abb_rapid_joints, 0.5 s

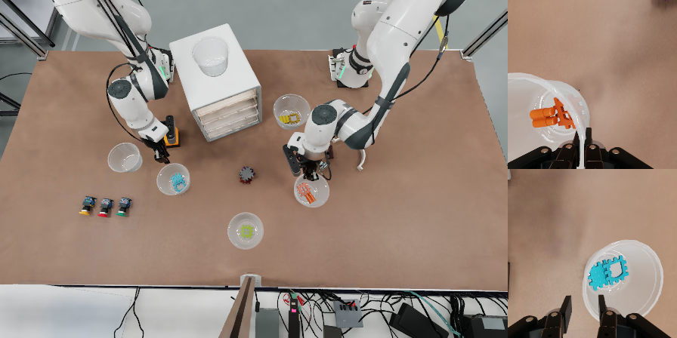R joints 1 3 18 -146 -7 165 -80, 499 -350 134, 26 7 -96, 93 26 27, 34. L joints -12 23 -18 -117 28 147 23, 569 227 125, 22 2 -98, -93 -30 -21, 7. Camera 844 38 1050, -31 -2 -95, -1 100 -2
T_ROB_R: MoveAbsJ [0.6,3.1,18.1,-145.8,-7.2,165.5,-79.8], vmax, fine, tool0;
T_ROB_R: g_MoveTo 34.1;
T_ROB_L: MoveAbsJ [-12.1,22.9,-18.5,-116.8,27.7,146.8,22.7], vmax, fine, tool0;
T_ROB_L: g_MoveTo 7.3;

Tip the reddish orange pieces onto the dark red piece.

T_ROB_R: g_MoveTo 34.2;
T_ROB_L: MoveAbsJ [-7.2,26.0,-28.7,-110.7,8.4,141.2,30.7], vmax, fine, tool0;
T_ROB_L: g_MoveTo 7.1;
